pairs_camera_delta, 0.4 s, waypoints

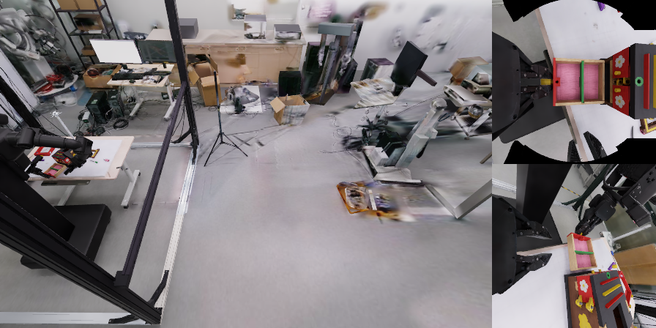R -1630 77 2167, -76 51 40, 15 -46 87, 40. L -1801 119 2150, 7 46 89, 96 21 -19, 16. Camera 1713, 0 -67 -74

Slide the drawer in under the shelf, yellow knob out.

R: position x=+0 y=+0 z=+0 grip=+1 | L: position x=+3 y=-7 z=+10 rotation rx=+0.1 ry=+0.0 rz=-0.2 grip=-16
